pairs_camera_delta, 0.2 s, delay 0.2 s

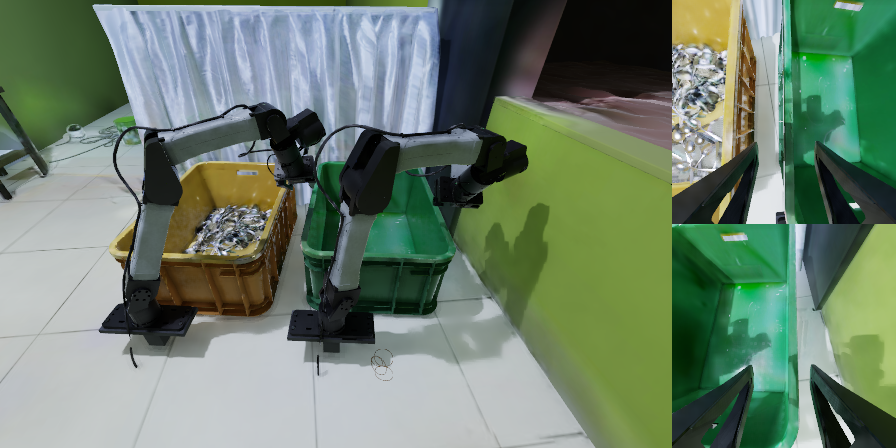R 293 -59 785, -4 24 97, 100 6 2, 59. L -98 -111 843, 13 40 91, 99 -7 -11, 59. Camera 732, 0 -81 -58

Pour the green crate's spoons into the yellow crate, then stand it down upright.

R: position x=-2 y=+3 z=+1 rotation rx=-0.7 ry=-0.8 rz=+0.9 grip=+1 | L: position x=-6 y=+23 z=+6 rotation rx=-3.4 ry=-1.9 rz=+3.4 grip=+1
